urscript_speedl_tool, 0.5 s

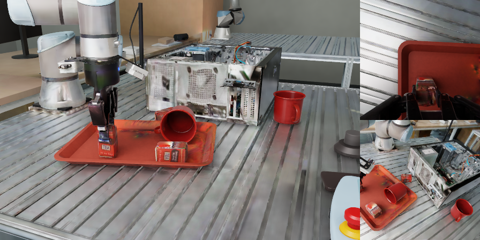R -168 291 734, 0 100 0, 9 0 100, 38. Camera 352, 0 34 94, 100 0 0

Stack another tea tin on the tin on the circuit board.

speedl(in_tool([-0.095, 0.118, -0.160, 0.01, 0.00, 0.11]), a=5)
rq_move(255)
